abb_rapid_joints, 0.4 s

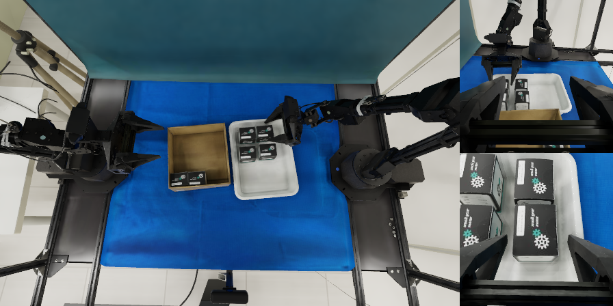R joints -43 3 56 -83 -36 44, 141 -142 55, -8 76 -65, 100 10 -1, 68. L joints 1 -56 71 -2 -15 -2, 3 181 294, 2 -100 0, -100 -2 5, 70. Camera -172 -2 802, 28 1 -96, 3 -100 0
T_ROB_R: MoveAbsJ [-43.4,3.0,56.2,-82.6,-35.9,43.9], vmax, fine, tool0;
T_ROB_R: g_MoveTo 67.7;
T_ROB_L: MoveAbsJ [0.6,-56.0,71.1,-2.0,-15.2,-1.7], vmax, fine, tool0;
T_ROB_L: g_MoveTo 69.8;

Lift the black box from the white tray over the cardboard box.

T_ROB_R: MoveAbsJ [-42.6,3.4,56.5,-81.0,-35.6,42.4], vmax, fine, tool0;
T_ROB_R: g_MoveTo 57.4;
